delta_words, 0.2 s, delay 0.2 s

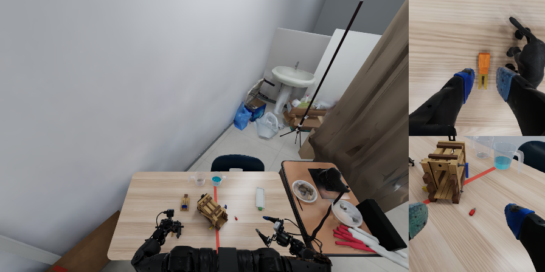R 323 1036 334, -74 22 64, 66 0 75, 79. L -198 1179 352, 0 98 22, 100 -1 1, 23. Camera 1221, 0 71 71, 100 -1 0

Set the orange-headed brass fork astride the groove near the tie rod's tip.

R right 0 tipaway 0 open 1 L left 1 down 18 away 2 tipaway 0 close 1
